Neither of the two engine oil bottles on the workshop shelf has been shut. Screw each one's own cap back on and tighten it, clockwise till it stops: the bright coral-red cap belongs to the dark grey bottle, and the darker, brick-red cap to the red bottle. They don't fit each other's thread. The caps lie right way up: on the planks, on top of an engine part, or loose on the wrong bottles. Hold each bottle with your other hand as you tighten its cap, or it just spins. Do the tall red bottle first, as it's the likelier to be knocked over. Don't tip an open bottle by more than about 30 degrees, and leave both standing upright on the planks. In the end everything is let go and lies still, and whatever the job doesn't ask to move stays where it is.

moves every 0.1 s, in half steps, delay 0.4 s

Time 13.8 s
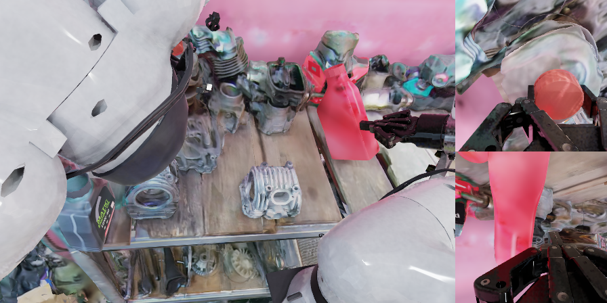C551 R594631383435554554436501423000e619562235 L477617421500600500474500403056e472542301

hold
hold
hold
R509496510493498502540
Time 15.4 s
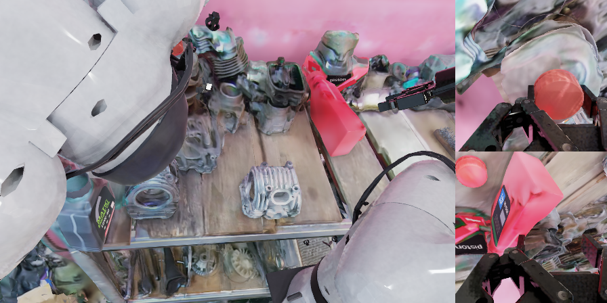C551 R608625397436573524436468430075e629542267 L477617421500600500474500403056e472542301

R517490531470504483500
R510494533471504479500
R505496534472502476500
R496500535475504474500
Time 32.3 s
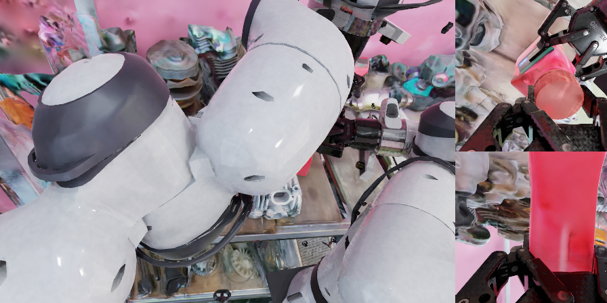C551 R557637383405522524476501403058e640579258 L560614381496600497553499415056e488561294

R499508497 L498506499
R498508499 L498506499
R498508499 L498506499
R500508500 L498506499
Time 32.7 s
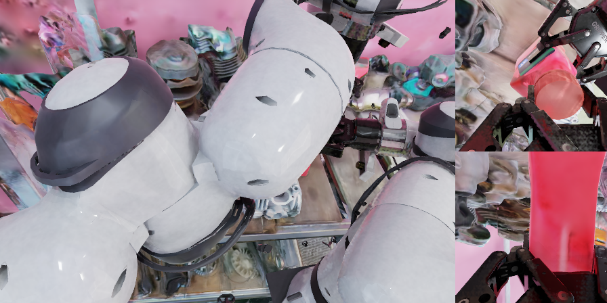C551 R557637383405522524476501403058e640579258 L560615381496600497553499415056e488562293

R501508498 L498504499
R501508498 L498504499
R501508498 L498504499
R501508498 L498504499
R501508498 L498504499
R501508498 L498504499
R501508498 L498504499
R501508498 L498504499502516501490
R501508498 L498502499502532501490
R501508498 L498500499500536500490
R501508498 L498500499498536499490
R500508500 L498500499500536500490
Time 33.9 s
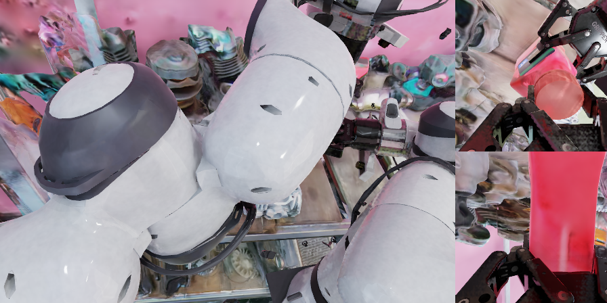C551 R557637383405522524476502403058e640579258 L560615381496600497551500414056e489562292

R500508500 L498500499502536501490
R501508498 L498500499500536500490
R501508498 L498500499498536499490
R501508498 L498500499499536502490
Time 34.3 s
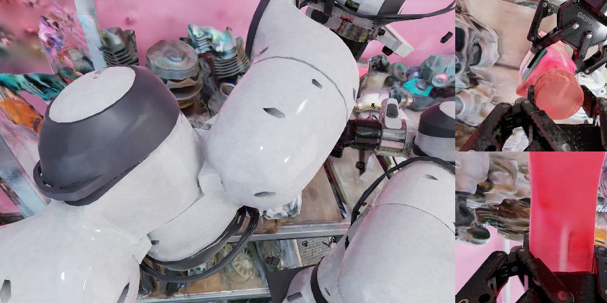C551 R557637383405522524476502403058e640579258 L560615381495600498526500403056e489562291

R501508498 L498500499500536500490
R501508498 L498500499500536500490
R501508498 L498500499500534500490
R501508498 L498500499500534500490
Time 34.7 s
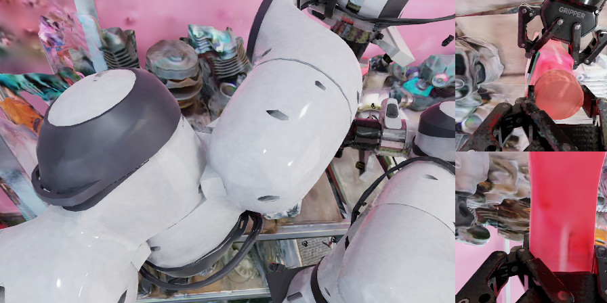C551 R557637383405522524476502403058e640579258 L560615382495600500498500400056e490561289

R501508498 L498500499500536500490
R501508498 L498500499500536500490
R501508498 L498500499500536500490
R501508498 L498500499498536499490
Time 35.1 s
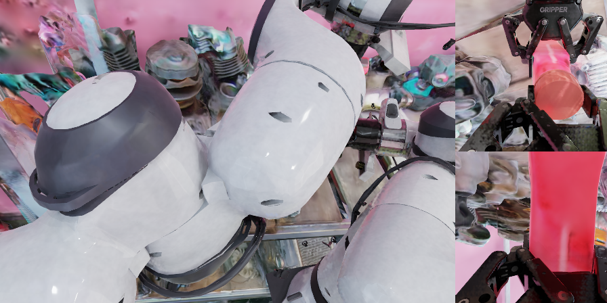C551 R557637383405522524476501403058e640579258 L560615382495600502472500404056e490561288

R501508498 L498500499498536499490
R501508498 L498500499500536500490
R499508497 L496500499500536500490
R499508497 L497500497500536500490
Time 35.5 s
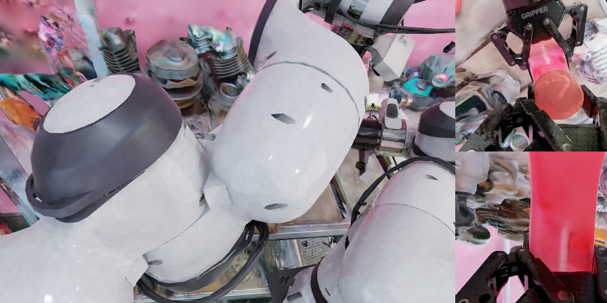C551 R557637383405522524476501403058e640579258 L560615382496600503446500416056e490560286

R499508497 L497500497500536500490
R499508497 L497500497499536502490
R499508497 L497500497499538502490
R499508497 L497500497497538501490
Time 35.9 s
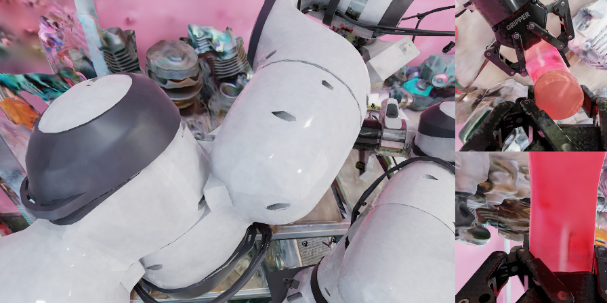C551 R557637383405522524476501403058e640579258 L561616382497600504425500433056e491559285

R499506497 L497500497498536499490
R499506497 L497498497498522499490
R501506498 L497498497500506500490
R501506498 L497498497
